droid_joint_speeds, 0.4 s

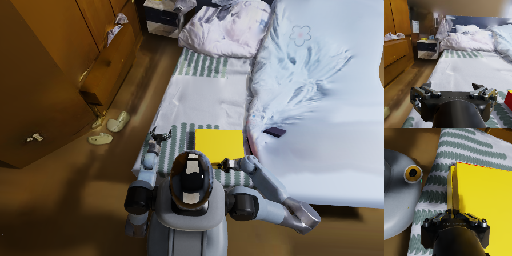R joints -72 25 13 122 -2 -18 -49, 304 -171 55, 20 49 -85, 97 1 23, 6. L joints 75 -81 -31 -115 -10 26 5, 532 210 143, 94 -13 -31, -13 -99 3, 103. Camera -142 2 1398, 48 1 -88, 6 -100 2

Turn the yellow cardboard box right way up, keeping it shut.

[0.04, 0.02, -0.02, -0.01, -0.01, -0.01, -0.03, 1.00, 0.00, 0.00, 0.00, 0.00, 0.00, 0.00, 0.00, 0.00]
